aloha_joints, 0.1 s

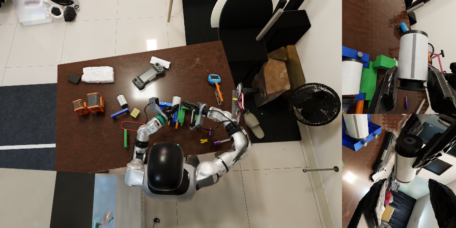R joints -71 -68 66 11 -35 -37 -11, 344 -70 181, 44 83 -34, -9 41 91, 54. L joints -34 8 -2 -17 -91 47 43, 341 -18 161, 71 -63 -29, -20 -59 78, 40. Camera 1 -12 1078, 31 2 -95, 1 -100 -1
[-0.586, 0.147, -0.039, -0.302, -1.585, 0.822, 0.757, 0.51, -1.241, -1.193, 1.153, 0.196, -0.612, -0.648, -0.188, 0.69]

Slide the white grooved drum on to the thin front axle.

[-0.589, 0.136, -0.048, -0.305, -1.595, 0.821, 0.767, 0.00, -1.241, -1.193, 1.153, 0.196, -0.612, -0.648, -0.188, 0.69]
